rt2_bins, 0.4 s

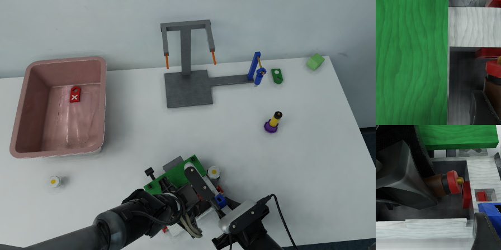R 198 -98 43, 75 38 -54, 45 -89 0, 25. L 216 -22 30, 20 -39 -90, -90 -44 -1, 21. Camera 95 1 703, 45 -5 -89, -12 -99 0

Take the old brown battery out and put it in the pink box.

0 128 128 128 128 128 128 255 129 127 129 127 128 129 241
